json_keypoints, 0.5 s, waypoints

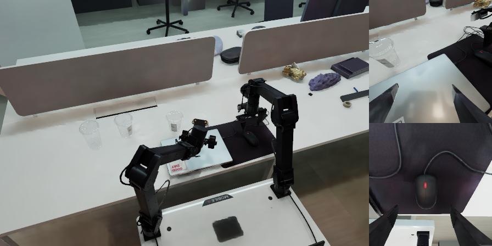R 344 -319 87, -16 -1 -99, 3 -100 1, 88. L 310 -18 146, 74 -44 -51, -52 -86 -2, 87. Camera -462 312 1072, 67 -22 -71, -31 -95 0
{"right": {"points": [362.6, -317.6, 205.9, 342.1, -264.9, 87.1, 345.0, -372.7, 87.8]}, "left": {"points": [220.6, 34.4, 207.1, 282.0, -63.6, 144.9, 337.2, 27.8, 147.0]}}

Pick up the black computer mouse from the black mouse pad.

{"right": {"points": [359.4, -317.5, 206.4, 336.5, -265.2, 87.9, 339.1, -373.0, 88.9]}, "left": {"points": [184.0, -59.6, 238.0, 221.7, -161.4, 163.9, 291.4, -79.6, 164.8]}}
